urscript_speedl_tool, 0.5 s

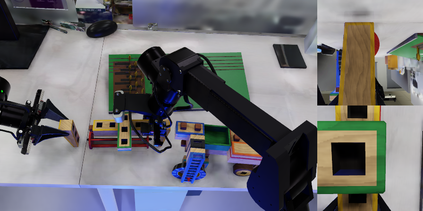R 0 608 356, -30 95 -2, -4 1 100, 31. L -200 607 349, 86 50 4, -3 -2 100, 31. Camera 700, 4 82 57, 100 -5 0

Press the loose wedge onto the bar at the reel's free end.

speedl(in_tool([0.021, 0.002, 0.003, 0.00, 0.02, 0.00]), a=5) # right
rq_move(255) # right
speedl(in_tool([0.000, 0.001, 0.000, 0.00, 0.00, 0.00]), a=5) # left
rq_move(255) # left
